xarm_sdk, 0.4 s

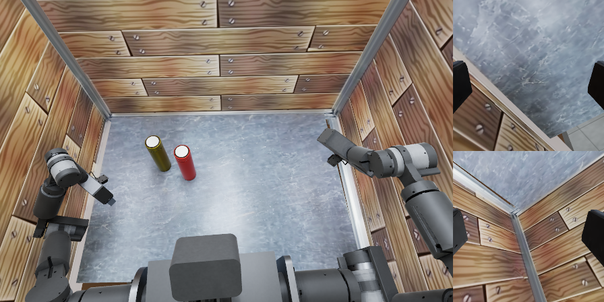R 397 -402 399, 59 -13 -79, 57 76 30, 86. L 371 419 182, -2 -1 -100, -64 -77 2, 86. Camera 7 -35 1117, 49 -3 -87, -7 -100 -1
right.set_servo_cartesian([396.6, -401.8, 399.4, 159.1, 31.8, 131.9])
right.set_gripper_position(850)
left.set_servo_cartesian([371.4, 418.7, 181.6, 178.9, 0.4, -39.9])
left.set_gripper_position(850)

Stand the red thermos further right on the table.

right.set_servo_cartesian([467.0, -308.2, 321.2, 151.7, 25.7, 131.5])
left.set_servo_cartesian([371.3, 418.7, 181.4, 178.9, 0.4, -39.9])
